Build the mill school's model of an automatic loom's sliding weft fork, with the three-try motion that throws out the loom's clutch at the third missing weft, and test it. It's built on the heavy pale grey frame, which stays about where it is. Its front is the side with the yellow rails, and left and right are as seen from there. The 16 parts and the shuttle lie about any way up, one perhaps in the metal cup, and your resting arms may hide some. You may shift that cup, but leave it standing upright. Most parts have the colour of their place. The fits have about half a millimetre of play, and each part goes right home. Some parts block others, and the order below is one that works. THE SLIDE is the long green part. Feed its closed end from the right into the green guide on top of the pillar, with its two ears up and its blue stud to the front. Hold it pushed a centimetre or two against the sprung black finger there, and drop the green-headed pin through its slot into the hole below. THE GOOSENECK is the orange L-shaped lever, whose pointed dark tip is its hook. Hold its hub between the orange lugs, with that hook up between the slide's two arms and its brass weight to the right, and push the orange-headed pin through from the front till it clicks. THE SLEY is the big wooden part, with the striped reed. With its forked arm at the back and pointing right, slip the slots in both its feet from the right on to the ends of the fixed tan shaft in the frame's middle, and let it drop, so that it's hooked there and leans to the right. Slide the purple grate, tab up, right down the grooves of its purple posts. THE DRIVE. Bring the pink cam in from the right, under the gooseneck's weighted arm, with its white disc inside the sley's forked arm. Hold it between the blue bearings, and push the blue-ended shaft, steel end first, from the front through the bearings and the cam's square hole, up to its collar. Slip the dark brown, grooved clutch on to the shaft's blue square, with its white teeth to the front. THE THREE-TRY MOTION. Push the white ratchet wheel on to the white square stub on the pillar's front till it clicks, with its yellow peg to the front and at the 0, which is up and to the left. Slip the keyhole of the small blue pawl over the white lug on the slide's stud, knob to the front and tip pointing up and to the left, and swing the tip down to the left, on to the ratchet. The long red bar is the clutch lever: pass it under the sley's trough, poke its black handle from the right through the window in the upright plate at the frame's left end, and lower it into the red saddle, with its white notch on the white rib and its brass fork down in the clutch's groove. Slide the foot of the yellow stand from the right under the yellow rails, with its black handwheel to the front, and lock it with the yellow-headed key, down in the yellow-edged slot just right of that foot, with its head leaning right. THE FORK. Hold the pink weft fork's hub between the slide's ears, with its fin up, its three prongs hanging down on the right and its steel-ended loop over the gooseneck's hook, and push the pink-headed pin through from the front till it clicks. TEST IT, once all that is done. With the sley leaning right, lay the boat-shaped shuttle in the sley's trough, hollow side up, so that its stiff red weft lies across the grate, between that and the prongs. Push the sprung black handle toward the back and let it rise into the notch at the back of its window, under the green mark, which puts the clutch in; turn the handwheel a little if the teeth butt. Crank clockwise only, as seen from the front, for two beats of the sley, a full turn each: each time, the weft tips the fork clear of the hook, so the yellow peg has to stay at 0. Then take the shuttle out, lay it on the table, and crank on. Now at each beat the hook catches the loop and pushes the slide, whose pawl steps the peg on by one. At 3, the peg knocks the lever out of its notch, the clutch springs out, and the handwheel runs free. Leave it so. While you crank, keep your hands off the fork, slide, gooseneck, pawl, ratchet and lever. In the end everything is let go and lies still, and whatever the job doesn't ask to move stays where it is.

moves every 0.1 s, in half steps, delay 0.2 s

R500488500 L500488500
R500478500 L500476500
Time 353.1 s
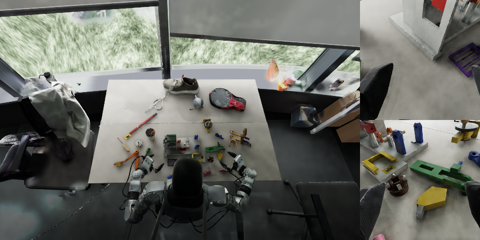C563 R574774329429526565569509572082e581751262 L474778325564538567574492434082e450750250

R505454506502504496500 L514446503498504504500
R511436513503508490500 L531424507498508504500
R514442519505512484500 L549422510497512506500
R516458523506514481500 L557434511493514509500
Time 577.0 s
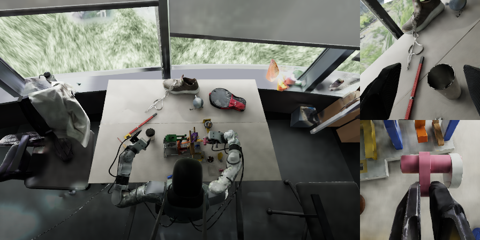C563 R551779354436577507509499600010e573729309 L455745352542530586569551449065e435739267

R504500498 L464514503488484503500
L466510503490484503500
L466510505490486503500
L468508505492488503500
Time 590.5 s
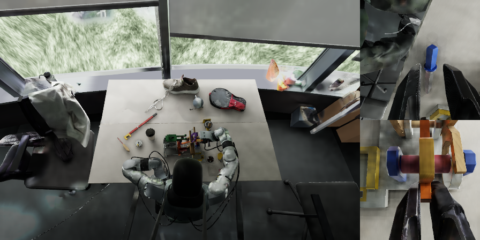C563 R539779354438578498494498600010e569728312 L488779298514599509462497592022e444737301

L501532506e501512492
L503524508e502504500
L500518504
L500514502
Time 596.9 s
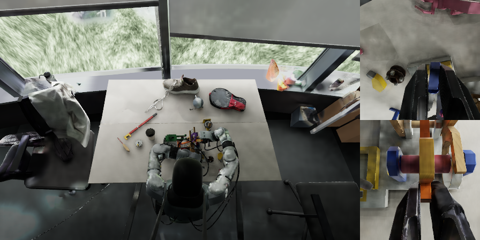C563 R539779354438578498494498600010e569728312 L532774312509599505405507529011e482730321

L513502507513474515490e546468498
L513502509515476513490e544462496
L508504503513476515490
L512506499511478511490
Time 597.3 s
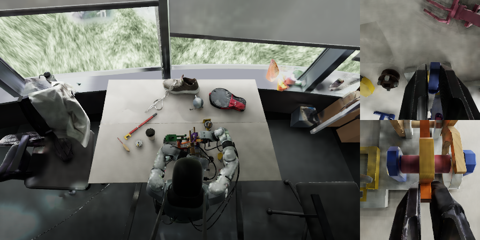C563 R539779354438578498494498600010e569728312 L534775312495599514401493514011e492728320

L511502509511480509490
L512500517513480509490e535472489
L514498519513480509490e541466484
L507498511509486505490
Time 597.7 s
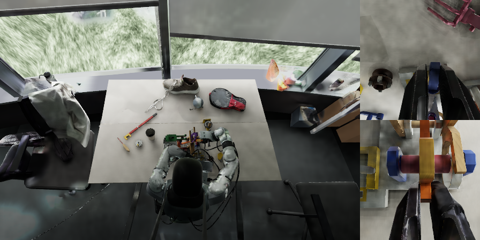C563 R539779354438578498494498600010e569728312 L536777311486597519401485502011e498725318

L505500506502490502490
L504496504
L508494503
L508494501
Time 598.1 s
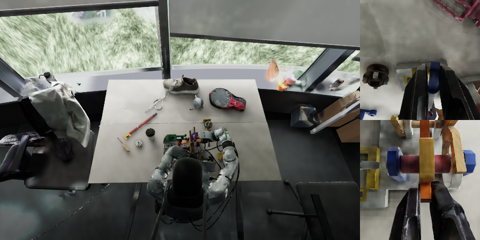C563 R539779354438578498494498600010e569728312 L536778312481596521402482496011e502722317

L508492501
L506494501
L504496502
hold
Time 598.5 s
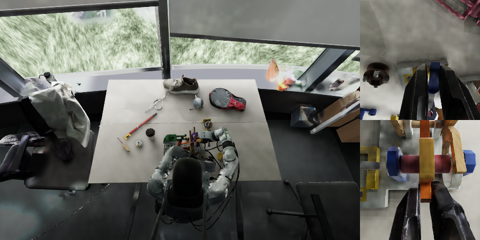C563 R539779354438578498494498600010e569728312 L537777313482596522402482496011e502722317

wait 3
L498500504
L499502508
L497502510
L495502512500498500490e498478502
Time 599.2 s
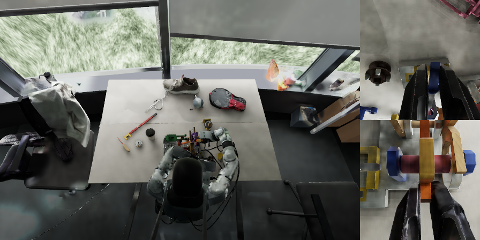C563 R539779354438578498494498600010e569728312 L537777313482596522402483496011e502721317

L493502513e500472502
L491504513500496500490
L491508509
L495504509
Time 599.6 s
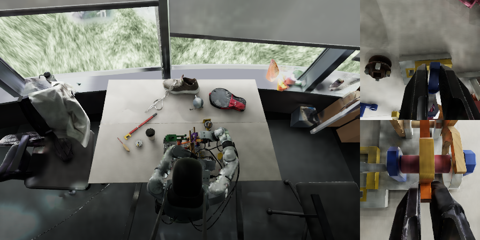C563 R539779354438578498494498600010e569728312 L537777315483596522401484495011e502719317

L495502509e504480498
L495502509e506476497
L493504509
L495506509
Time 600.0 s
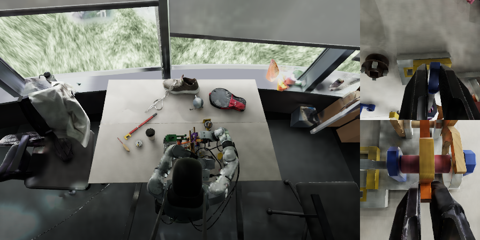C563 R539779354438578498494498600010e569728312 L537777317483596522401484495011e502717317

L495502511
L495502512
L495502514
L495502516e502486498
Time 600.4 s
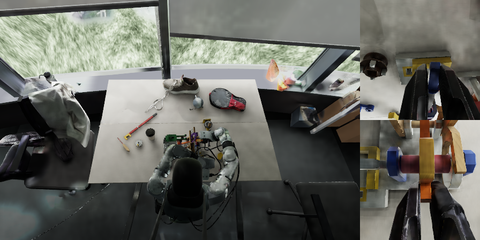C563 R539779354438578498494498600010e569728312 L536777317483596521401484495011e502715317

L496502518e502486498
L494502519
L493504515
L493502515
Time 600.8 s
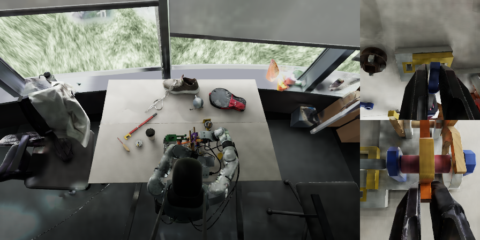C563 R539779354438578498494498600010e569728312 L536777320483596521401484495011e502714317

L495502512
L495502512
L495502512
L495502512
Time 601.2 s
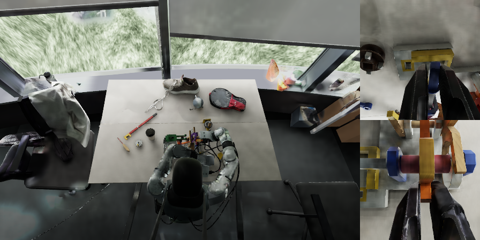C563 R539779354438578498494498600010e569728312 L536777321483596521402483495011e502713317

L495502512
L495502512
L495502512
L495502512
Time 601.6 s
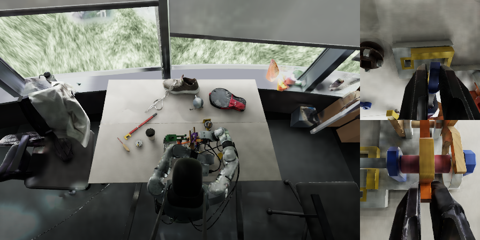C563 R539779354438578498494498600010e569728312 L536777322483596521402483495011e502713317

L495502512e502492498
L495502514e502492498
L495502512
L495502512
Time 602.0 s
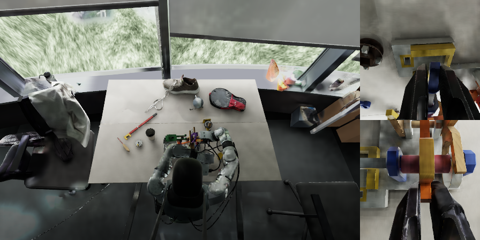C563 R539779354438578498494498600010e569728312 L536777323483596521401484495011e502713317

L495502514
L495502516
L495502516
L496502518
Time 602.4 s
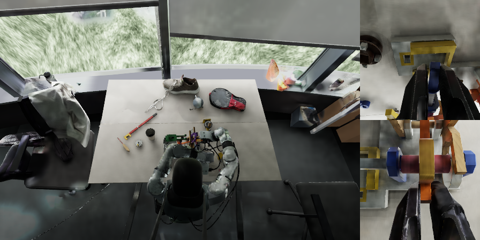C563 R538779354438578498494498600010e569728312 L536777324482596521402483495011e502712317

L496504518
L496504520
L495504516
L495504512
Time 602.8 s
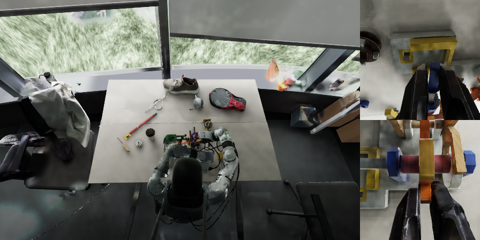C563 R538779354438578498494498600010e569728312 L536777326482596521402483495011e502713317

L495504511
L495504509
L495504509
L497504508
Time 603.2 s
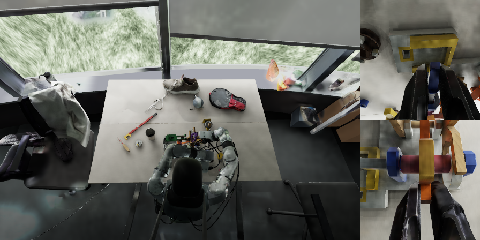C563 R538779354438578498494498600010e569728312 L536777327482596521402483495011e502713317

L497502506
L496502502
hold
hold
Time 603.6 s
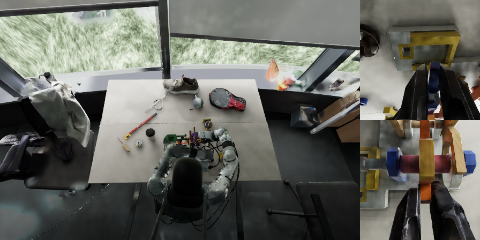C563 R538779354438578498494498600010e569728312 L536778328483596521401484494011e501713317

hold
hold
L500500498498500500514
L500500498498500500510
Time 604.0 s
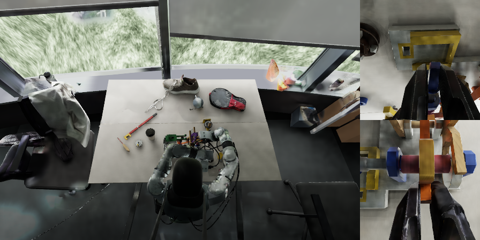C563 R538779354438578498494498600010e569728312 L536778328483596522401484494011e501713317

L500498498498502500506
L502496500
L504496500
L504498500
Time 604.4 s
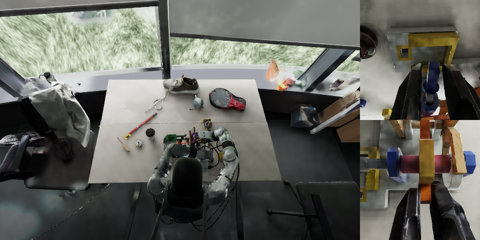C563 R538779354438578498494498600010e569728312 L535778328483596521402483494020e501713317

L504498502
L502498500
hold
hold
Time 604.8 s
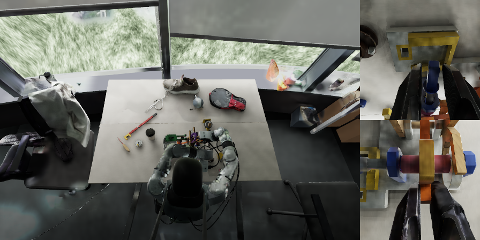C563 R538779354438578498494498600010e569728312 L535778328483596521402484494020e501713317

hold
hold
L501500488
L502500476
L503488468498504500500
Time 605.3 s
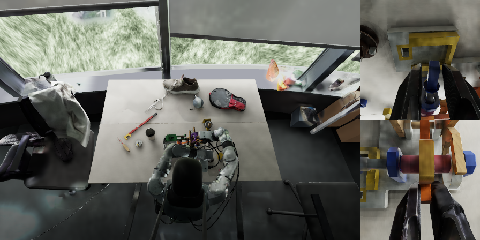C563 R538779354438578498494498600010e569728312 L535778327483596521401484495020e501713317

L503476464494508501500
L501466472490520503480
L500460482486530505480
L501482488486530505493
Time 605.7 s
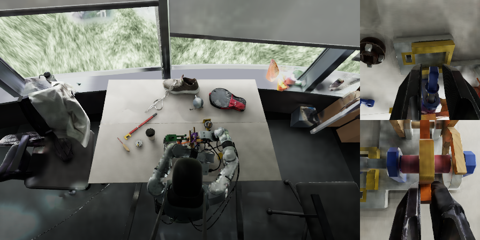C563 R538779354438578498494498600010e569728312 L536774322484597521401483501007e501710317

L501504492488522503500
L500518498492514503500
L500520500494512503500
L498520502496512502500
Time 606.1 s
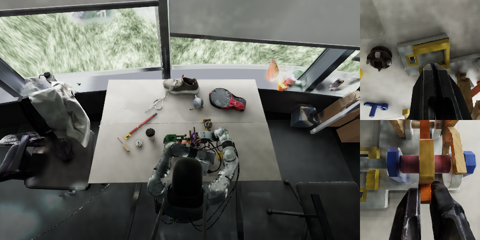C563 R538779354438578498494498600010e569728312 L536772321484597516403481515000e500709317

L498520502496512502500
L498518500496510502500
L498512500498506500500
L498508502
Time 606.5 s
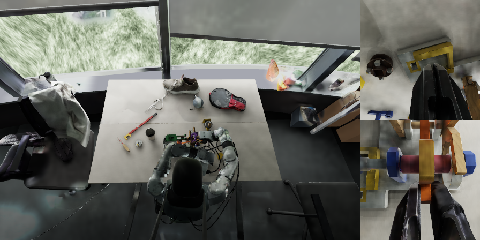C563 R538779354438578498494498600010e569728312 L536775321484598515404481522000e501711317

L496506500
L496504500
L496504500
L496504500
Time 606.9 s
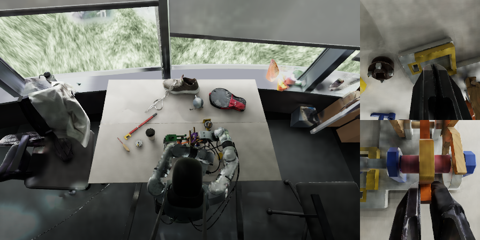C563 R538779354438578498494498600010e569728312 L536775321485598515405481524000e501711317

L498504500
L498502502
hold
hold
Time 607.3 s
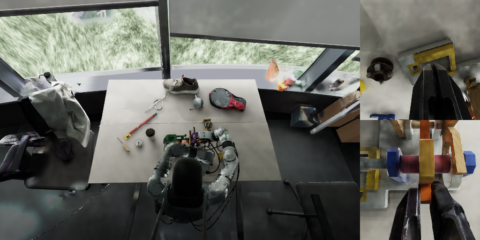C563 R538779354438578498494498600010e569728312 L536776321484598515405481524000e501712317

hold
L501500506
L499500512
L499500510
L499500512
L499500512
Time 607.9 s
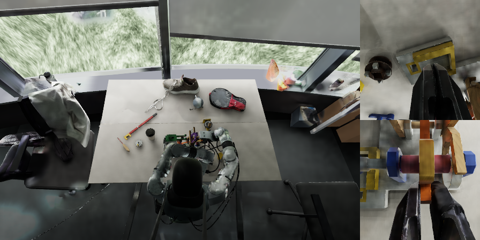C563 R538779354438578498494498600010e569728312 L536776322484598515405481523000e501712318

L499500514
L497498514
L497498514
L499500514
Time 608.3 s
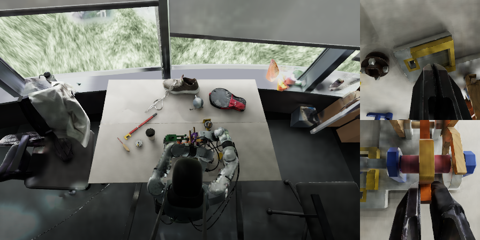C563 R538779354438578498494498600010e569728312 L536776324485598515405481523000e500712318

L499500516
L500500518
L498498524
L500500500500500500500
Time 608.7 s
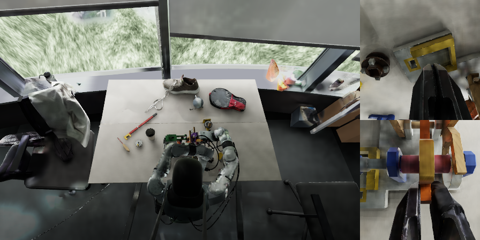C563 R538779354438578498494498600010e569728312 L536776324485598512405482527000e500713318

L500500500
hold
hold
hold
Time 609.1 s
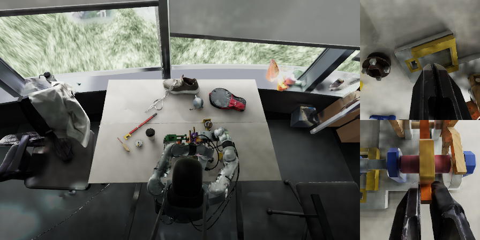C563 R538779354438578498494498600010e569728312 L536776325486598512405483527000e500713318

hold
L499498506
L497496508
L497496508
L497496508
L497496510
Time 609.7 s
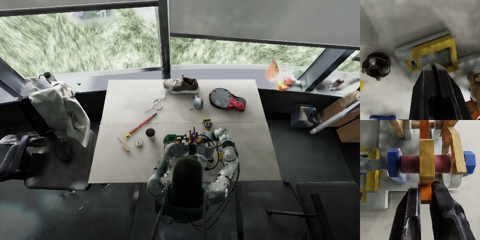C563 R538779354438578498494498600010e569728312 L536776325485598512406482528000e500713318

L497496508
L499496508
L499498510
L499498510
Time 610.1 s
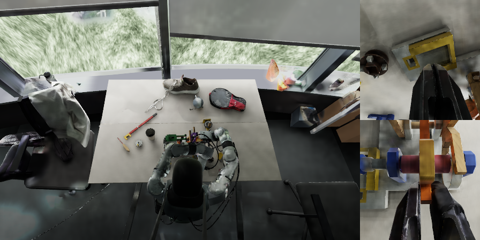C563 R538779354438578498494498600010e569728312 L535776326485598512405482527000e500713318

L499498510
L499500508
L499500508
L499502506
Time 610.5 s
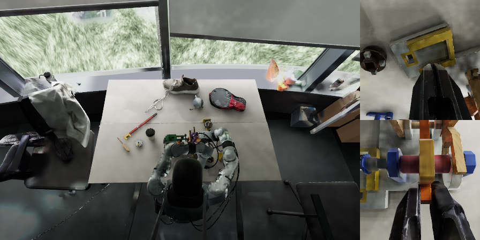C563 R538779354438578498494498600010e569728312 L535775328485598513405482527000e500713318

L499502506
L499502506
L499502508
L499502510
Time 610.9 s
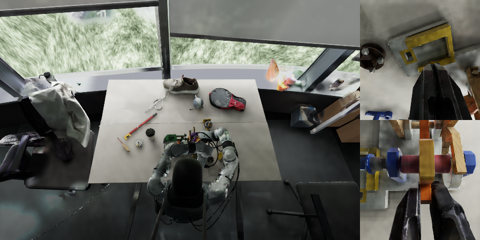C563 R538779354438578498494498600010e569728312 L535775328485598512405482528000e500713318

R498498500498498500492 L499502510
L499500510
R500498500494502505492 L497500510
R502498498491506507492 L497500512
